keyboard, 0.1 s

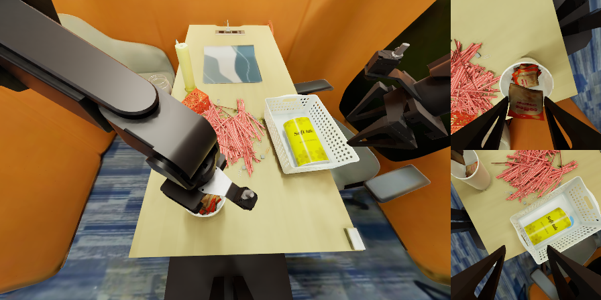R 265 223 184, -34 93 15, 40 0 92, 69. L -47 311 88, 0 100 0, -47 0 -88, 59. Base. Camera 444, 1 86 51, 100 -1 0

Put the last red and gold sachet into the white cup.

R> x1 L> f1 s1 x4
